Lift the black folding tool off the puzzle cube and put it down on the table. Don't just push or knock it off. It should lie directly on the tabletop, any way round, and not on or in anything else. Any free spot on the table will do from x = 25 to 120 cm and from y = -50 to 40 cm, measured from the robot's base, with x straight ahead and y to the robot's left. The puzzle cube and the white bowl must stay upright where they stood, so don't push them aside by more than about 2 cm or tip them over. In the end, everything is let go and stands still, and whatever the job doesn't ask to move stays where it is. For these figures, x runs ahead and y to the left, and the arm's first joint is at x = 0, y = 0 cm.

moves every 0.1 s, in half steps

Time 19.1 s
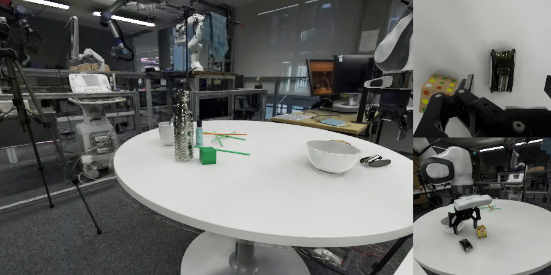C515 R658546429500600499523499403088e651401345

R498486486
R500488492
R501494496
hold
hold
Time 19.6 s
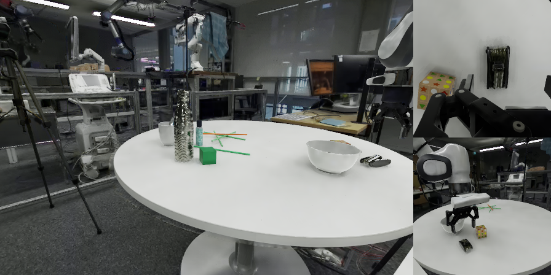C515 R658544427500600499522499402088e653400342

R501504504
R501504504
R501504504
R501504504
R501504504
R501504504
R501504504
R501504504
R501502504
R500502506
R500500506
R500500506
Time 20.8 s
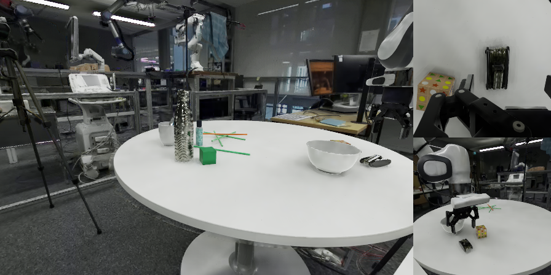C515 R658545427500600498522498402088e652400342

R499500504
hold
hold
hold
hold
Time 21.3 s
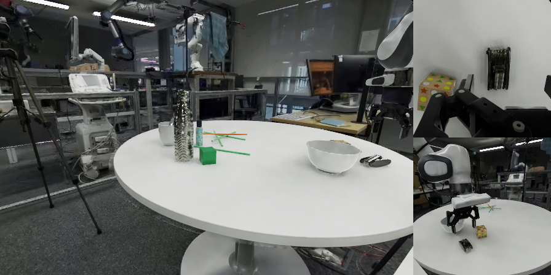C515 R658545427500600498522498402088e652401343

hold
hold
hold
hold
hold
